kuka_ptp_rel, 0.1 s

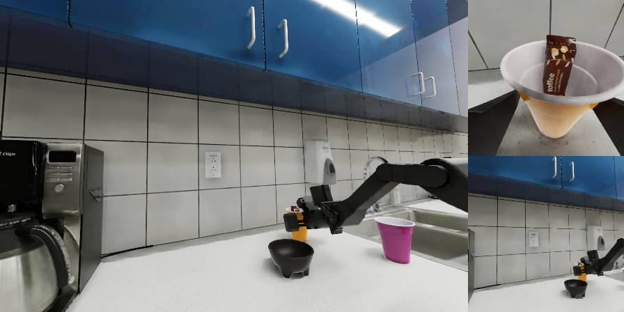R joints -8 133 91 22 0 0, 642 -90 66, 93 -13 -34, -14 -99 -1, 85. Camera 51 407 286, 93 -35 8, -35 -94 -2

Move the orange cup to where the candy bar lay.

PTP_REL {A1 -0.06, A2 -0.04, A3 0.03, A4 -0.14, A5 -0.02, A6 -0.01}
GRIP(71.1)
